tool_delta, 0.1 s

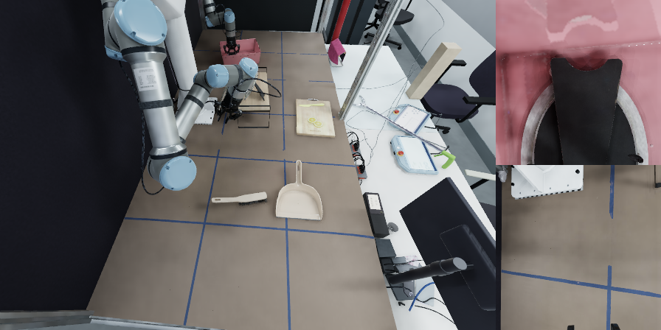R -129 738 771, -43 90 1, 90 43 -3, 36. L -140 979 1792, 0 100 0, 100 0 8, 49. Camera 1014, -1 83 56, 100 1 0

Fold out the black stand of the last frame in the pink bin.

R500500500500500500501 L501496501501500501501
